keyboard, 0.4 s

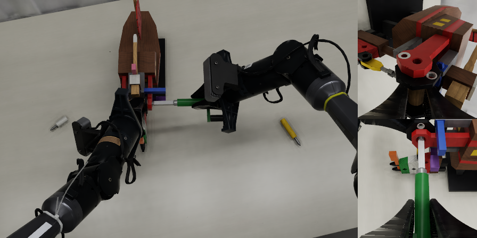R 41 748 303, -69 72 -1, -3 -1 100, 15. L -84 751 290, 24 54 81, -1 -83 56, 17. Camera 904, 0 94 33, 100 0 0

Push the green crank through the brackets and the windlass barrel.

R> a3 f1 x15 L> x15
